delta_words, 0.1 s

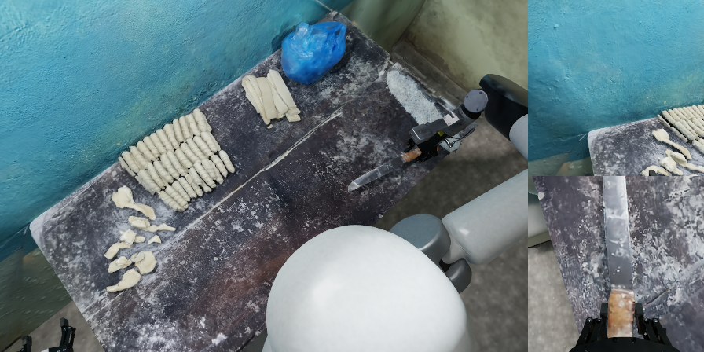R 467 960 451, -37 91 -17, -40 1 92, 33. L -453 772 -50, -43 28 86, 89 0 45, 69. Camera 1021, 0 93 37, 100 0 0

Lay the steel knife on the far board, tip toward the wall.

R right 1 up 2 away 1 tipaway 0 close 33
